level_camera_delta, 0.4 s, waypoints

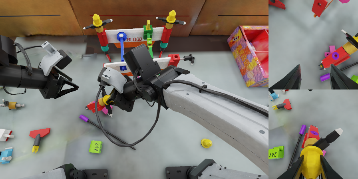R -82 427 169, -73 68 2, 21 21 95, 23. L -215 397 214, 53 80 29, 68 -19 -71, 46. Camera 553, 0 90 43, 100 0 0

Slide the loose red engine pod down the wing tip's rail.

R489489537548488495477 L500501512468464494499
